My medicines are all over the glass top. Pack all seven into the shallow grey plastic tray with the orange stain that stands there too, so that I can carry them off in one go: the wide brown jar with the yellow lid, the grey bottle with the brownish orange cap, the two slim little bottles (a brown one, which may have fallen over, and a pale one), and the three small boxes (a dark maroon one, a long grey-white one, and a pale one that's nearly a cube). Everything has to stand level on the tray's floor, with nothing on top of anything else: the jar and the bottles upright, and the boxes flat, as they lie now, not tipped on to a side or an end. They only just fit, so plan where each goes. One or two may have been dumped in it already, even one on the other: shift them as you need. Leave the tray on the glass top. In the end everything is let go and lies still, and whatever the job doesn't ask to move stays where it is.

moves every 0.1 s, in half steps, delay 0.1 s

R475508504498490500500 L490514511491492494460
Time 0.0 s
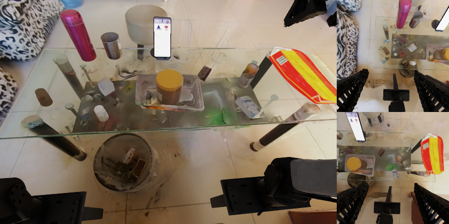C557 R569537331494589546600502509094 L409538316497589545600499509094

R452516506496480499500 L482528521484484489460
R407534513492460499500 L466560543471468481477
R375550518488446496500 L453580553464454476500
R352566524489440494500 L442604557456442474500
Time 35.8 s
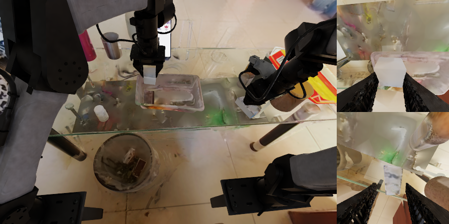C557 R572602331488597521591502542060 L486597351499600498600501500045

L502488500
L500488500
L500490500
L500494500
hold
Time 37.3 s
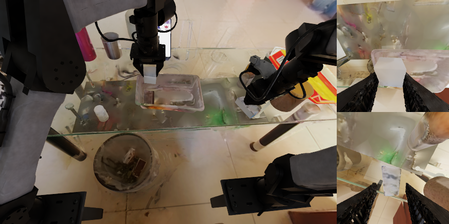C557 R574603332488597521591502541060 L487596350499600498600501501045

R498544500504498499500 L512544512507496497490
R492548485498498502500 L510540514507498495490
R492534485 L510526514509498493490
R494522489 L510518512509498493490
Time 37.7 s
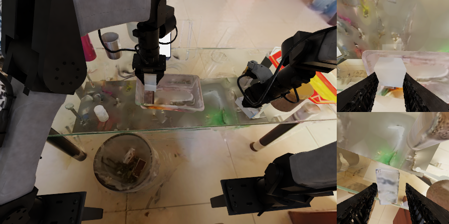C557 R574609333489597522592502540060 L487606348498600495600502502045

R493514491 L506508511509498495490
R494514489 L504504511509498495490
R492514487 L504502511507498495490
R492514487 L506502511507498497490
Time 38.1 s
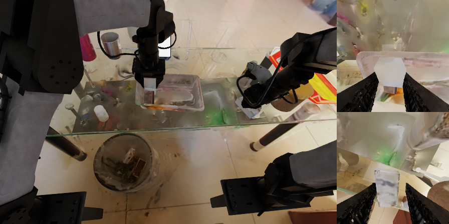C557 R574609333489597522592501540060 L487607347498600496600502502045

R494510489498496500466 L506502511
R494504497500496500466 L506502511
R496500501502498500481 L506502511
R498500500502498500492 L506502511
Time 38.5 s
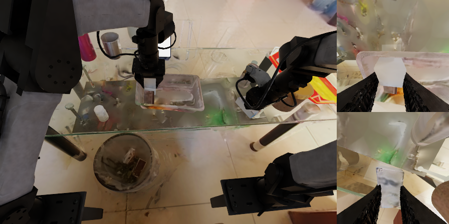C557 R574610331489597521592502540035 L487607347499600497600501502045

R498500500500498500492 L504502511
R498500500500498500492 L505502509
L503502507
hold
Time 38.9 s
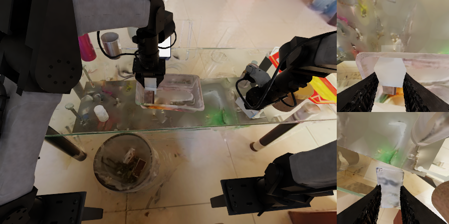C557 R574610331489597521592502540035 L487607348500600498600500503045

hold
hold
R500492500 L498500498498500500515
R500484500 L498500498498500500515
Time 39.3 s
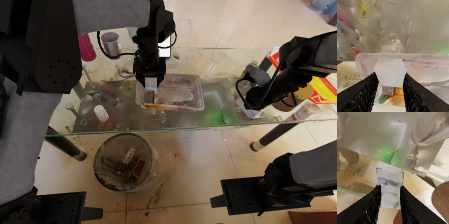C557 R574610331489597521591502541035 L487607349500600499600500503046

R500472500 L498500498498500500512
R500458500
R485438508 L496486497
R467420513500504500490 L496472497
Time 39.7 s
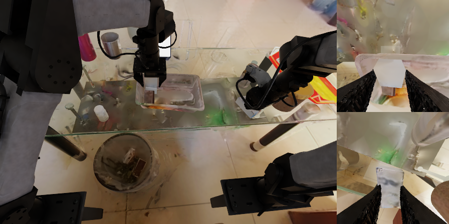C557 R574609331489597521591502541035 L488607349500600499600500503059

R421408525496508499490 L498450498
R384408529492516499490 L498430500
R353420528488528496490 L484424487502506498500
R347434527489542494490 L465430466500512498500
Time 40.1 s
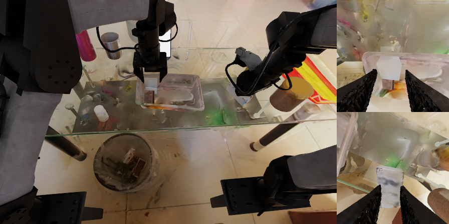C557 R555595339486596524589502546034 L489600351502600502600498503059

R351462528489556494490 L423440428507528497500
R357484531491564494490 L395438414518542491500
R386512530495566493490 L374450406531552487491
R408528531499564494490 L370458426544556481491
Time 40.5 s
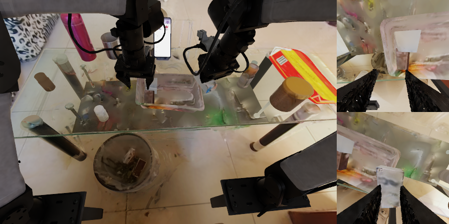C557 R529592343488597522594504534034 L476595334500600499600500491058

R451540526501554494490 L382484440547556484494
R477542527505542495490 L395502446547554488500
R495520530511530496490 L433516475540544492500
R500506526511520496490 L458522495531534495500
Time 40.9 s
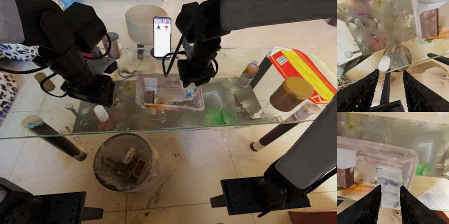C557 R520599344494598519599504515034 L453593316507599515595497470051

R503502517507512493490 L489512518523524496500
R507502509505510493490 L500504524517516495500
R507504507503508492490 L506492527513510494500
R505504507503508492490 L504490523511506494500
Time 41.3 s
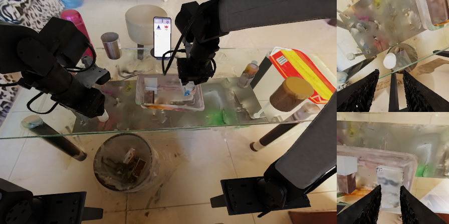C557 R519599346494597522599504511034 L449597314509597521592500460051

R505504505503506492490 L503490519509504495500
R503502505501504494490 L502492514507504495500
R503498505 L502494512505502497500
R501496504 L501496508
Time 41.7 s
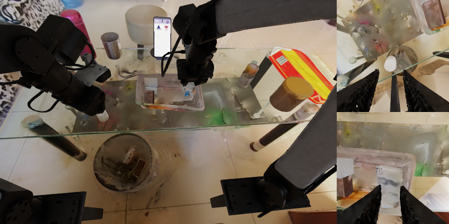C557 R520601346497597523600501509034 L449596316511596524591500458051

R499494504 L501498504
R497494504
R497494504
R497494504
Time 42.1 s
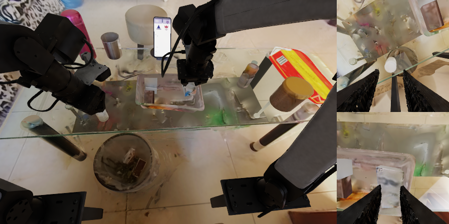C557 R520601346498597523600500508034 L450596317512596525590499457051

hold
hold
hold
hold
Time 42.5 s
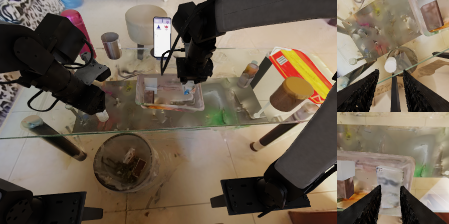C557 R520600347498597524600500508034 L450596317512596525591499458051

hold
R499510506502500502490 L503506517502500498500
R496520513 L505514531506500499500
R496532513 L507532534506500499500
R496538513 L508552528
R496534512 L501560506498502502500
R499532506 L495562483493502503500
